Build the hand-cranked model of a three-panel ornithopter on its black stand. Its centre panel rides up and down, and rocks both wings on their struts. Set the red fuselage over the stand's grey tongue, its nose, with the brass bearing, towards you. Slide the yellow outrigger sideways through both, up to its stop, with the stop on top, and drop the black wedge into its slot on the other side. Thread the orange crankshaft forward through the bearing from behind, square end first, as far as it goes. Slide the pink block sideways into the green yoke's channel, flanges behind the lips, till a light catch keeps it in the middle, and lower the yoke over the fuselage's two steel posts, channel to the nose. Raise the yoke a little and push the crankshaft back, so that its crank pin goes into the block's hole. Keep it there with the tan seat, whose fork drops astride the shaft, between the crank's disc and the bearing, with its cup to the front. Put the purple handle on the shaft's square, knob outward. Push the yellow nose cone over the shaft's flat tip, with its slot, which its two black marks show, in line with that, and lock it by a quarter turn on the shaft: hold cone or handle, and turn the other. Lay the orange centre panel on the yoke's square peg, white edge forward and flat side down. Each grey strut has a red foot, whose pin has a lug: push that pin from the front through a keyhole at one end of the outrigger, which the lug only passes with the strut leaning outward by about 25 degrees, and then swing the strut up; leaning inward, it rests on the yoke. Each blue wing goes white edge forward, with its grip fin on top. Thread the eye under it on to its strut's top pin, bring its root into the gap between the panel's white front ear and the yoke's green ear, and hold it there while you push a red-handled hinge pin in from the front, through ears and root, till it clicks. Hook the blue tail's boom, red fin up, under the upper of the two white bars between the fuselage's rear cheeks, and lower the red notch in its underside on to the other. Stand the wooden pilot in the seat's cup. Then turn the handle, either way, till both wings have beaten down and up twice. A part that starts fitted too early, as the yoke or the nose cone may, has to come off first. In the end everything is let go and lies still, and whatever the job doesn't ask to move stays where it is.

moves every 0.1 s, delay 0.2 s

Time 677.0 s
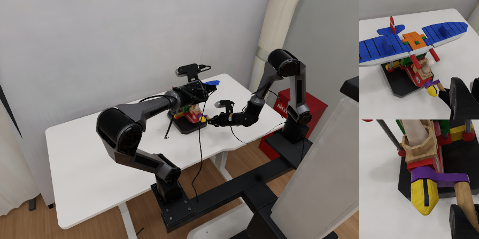C543 R535683449442561554581535548015 L513622430511555583597476503015

R493477497
R489477495
R485479493
R482480491
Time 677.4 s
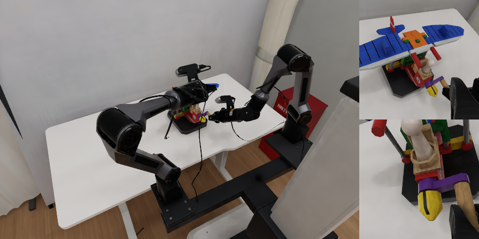C543 R534677449443562554582533547015 L513622430511555583597476503015

R479483490
R478485489
R480488490
R479491490
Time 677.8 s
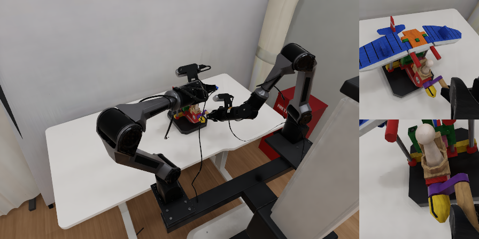C543 R531673447445562556583533546015 L513622430511555583597476503015

R482496491
R485500492
R487502494
R491502496
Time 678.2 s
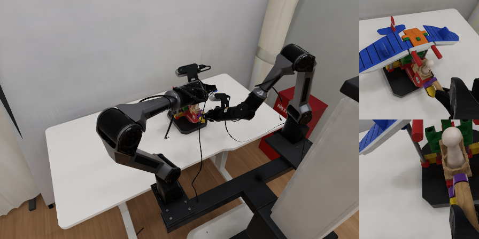C543 R526671443442560555581535547015 L513622430511555583597476503015

R492503497
R492503497
R492503497
R495503498
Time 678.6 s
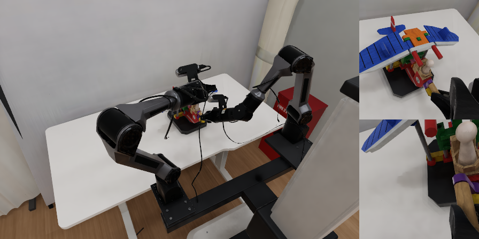C543 R523672442441560554581536547015 L513622430511555583597476503015

R497502499
R498501500
R498501500
R498501500
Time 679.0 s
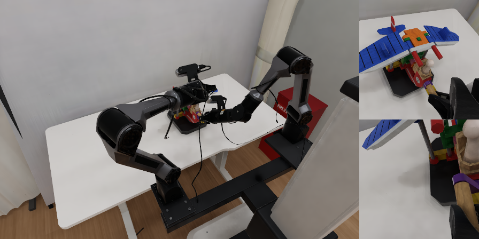C543 R522672441441561554580535548015 L513622430511555583597476503015

hold
hold
hold
hold
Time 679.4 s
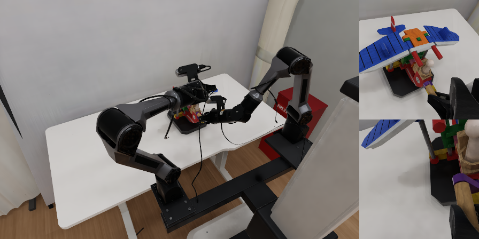C543 R522672441442561554581535547015 L513622430511555583597476503015

hold
R497502499
R495503497500501500500
R491507494
R488511493
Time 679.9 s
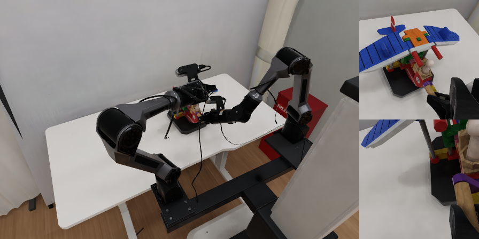C543 R521673441442561554581535547015 L513622430511555583597476503015

R489514493
R491516494
R494517498
R496518499
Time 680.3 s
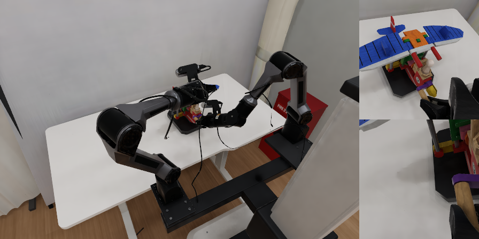C543 R518678439444562555582533547015 L513622430511555583597476503015

R499517501500501502500
R502517503
R505515504
R508514505
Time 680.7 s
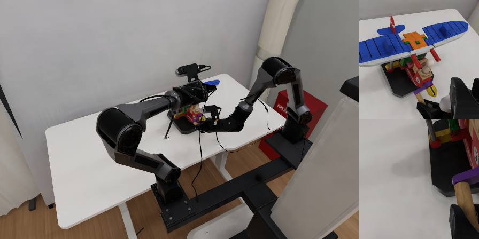C543 R518686439445562556583533545015 L513622430511555583597476503015

R512512507
R514511508
R517508509
R518506510
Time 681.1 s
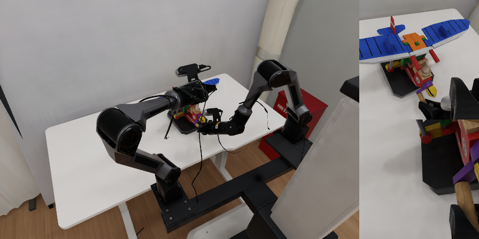C543 R521690441444561556582534545015 L513622430511555583597476503015

R520502511
R520498511
R520494511
R520490510
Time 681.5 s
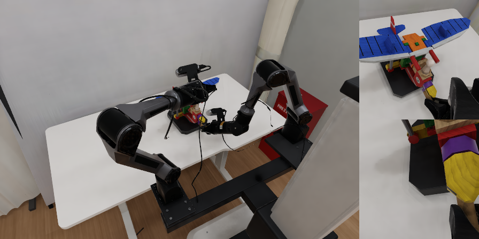C543 R527691445443561556582533547015 L513622430511555583597476503015

R518486510
R516482509
R513479507
R510477506
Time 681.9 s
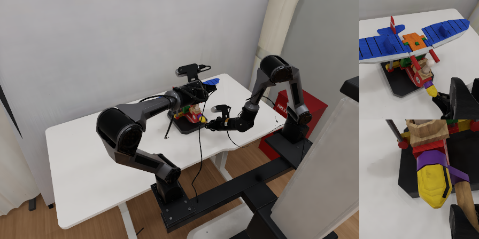C543 R532688447444561555582533547015 L513622430511555583597476503015

R506475503
R502473500
R498473498
R495473496
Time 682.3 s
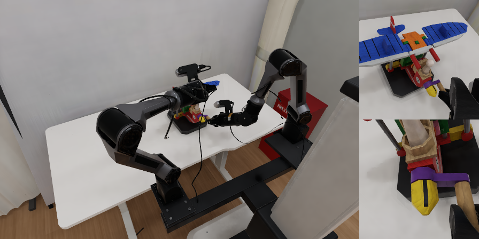C543 R534682448444563555582533546015 L513622430511555583597476503015

R490475493
R486476492499500503500
R482478490500499503500
R479479489500499504500
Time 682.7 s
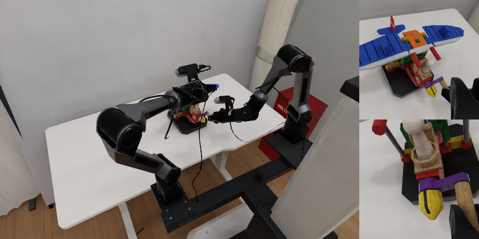C543 R533677448446563556583532545015 L513622430511555583597476503015

R475481487500499504500
R471483485500498505500
R466486483500497506500
R465493481499496505500
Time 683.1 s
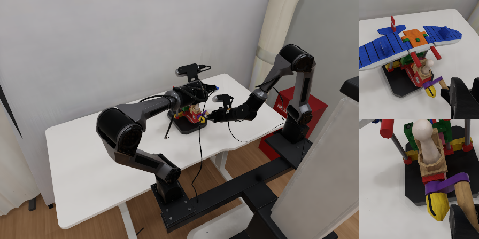C543 R531674446448563558585531543015 L513622430511555583597476503015

R473506484499497502500
R481512487
R486515490
R488516492
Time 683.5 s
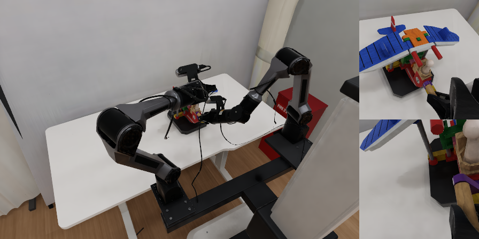C543 R520673440443561555582535546015 L513622430511555583597476503015

R492518494
R494519495
R497519498
R500518501
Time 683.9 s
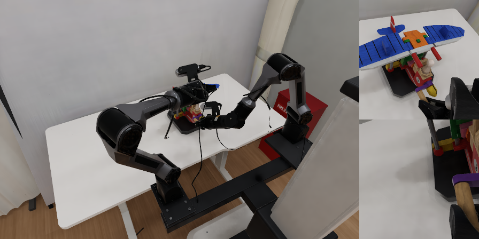C543 R518681439444562555582533546015 L513622430511555583597476503015

R503516502
R506516504
R510514506
R511512506500499500500
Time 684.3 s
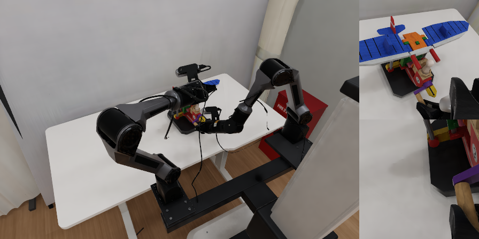C543 R519687440444561556582534545015 L513622430511555583597476503015

R509507505
R509504505
R509503505
R510503505
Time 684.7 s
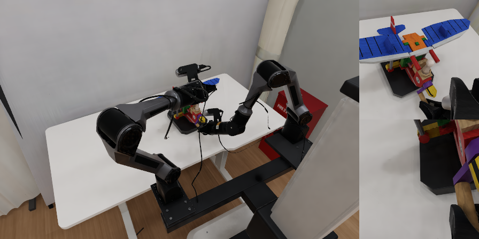C543 R521690442444561556582534545015 L513622430511555583597476503015

R510502505
R508501504
R508500504
R509500504
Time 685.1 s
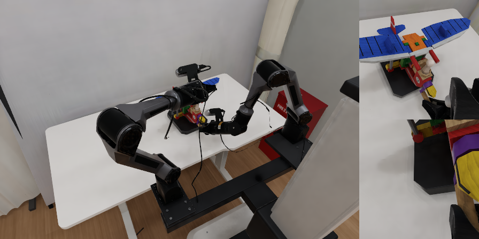C543 R524691443444561555582534546015 L513622430511555583597476503015

R508500504
R506499503
R505499502
R504499501
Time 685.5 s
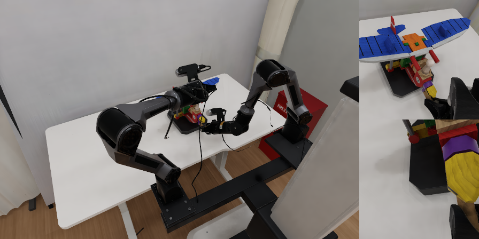C543 R525692444443561556582533547015 L513622430511555583597476503015

R504499501
R504499501
R504499501
R503499501
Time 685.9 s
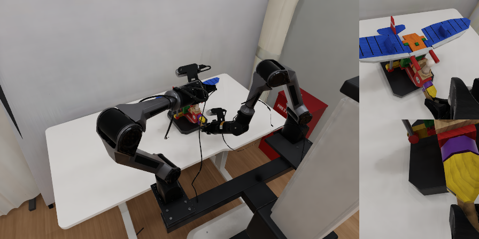C543 R526692444444561556582533547015 L513622430511555583597476503015

hold
hold
hold
hold
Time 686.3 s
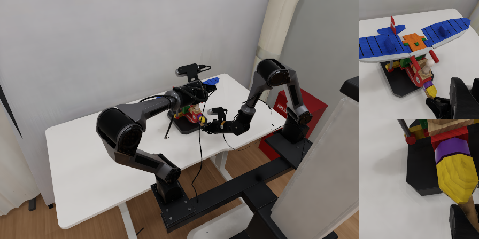C543 R526691444444561555582534546015 L513622430511555583597476503015

hold
R499500499500500500514
R499500499500500500512
R499500499500500500506
hold
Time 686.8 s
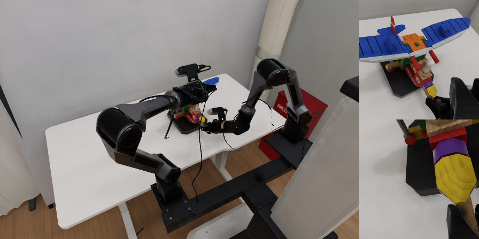C543 R527691445444561556582534545026 L513622430511555583597476503015

hold
R499499498
hold
hold
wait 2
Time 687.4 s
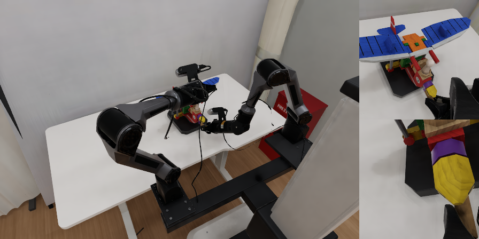C543 R527691445444561556583534545026 L513622430511555583597476503015

hold
hold
hold
R501497496
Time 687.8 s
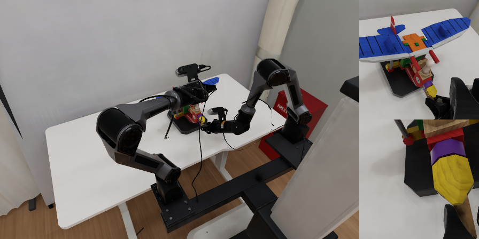C543 R527691445444561556583534545026 L513622430511555583597476503015

R504495493
R511487490499499500500
R518481489
R522470497498497498500
R522462505498495497500
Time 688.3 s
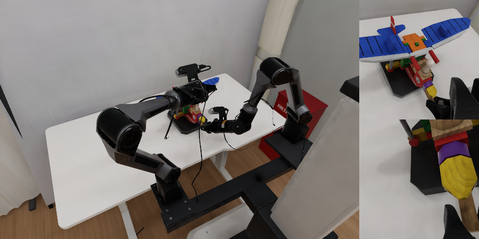C543 R528686442442561555581536545026 L513622430511555583597476503015

R517456518498490498500
R514456530500487498500
R515460540504484497500
R516463543509481496500
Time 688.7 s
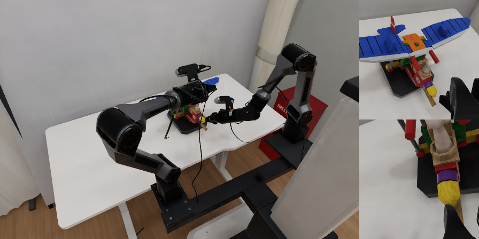C543 R532671446438562548578539550026 L513622430511555583597476503015

R525470543513481493500
R533476540515482490500
R532486529513487489500
R527494519510491490500
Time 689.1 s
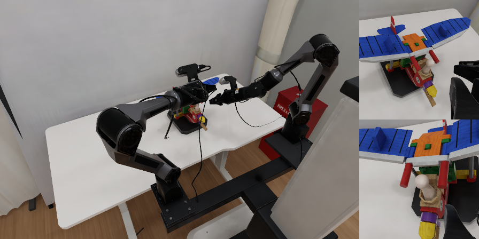C543 R538657461432559542568531566026 L513622430511555583597476503015

R517501508506494493500
R510505503503496495500
R506506500501498497500
R504505499
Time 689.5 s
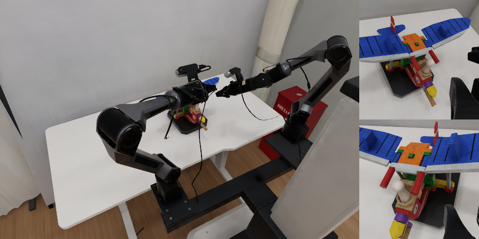C543 R544654466432561542564520575026 L513622430511555583597476503015

R504505500
R504505500
R503504500
R502503500
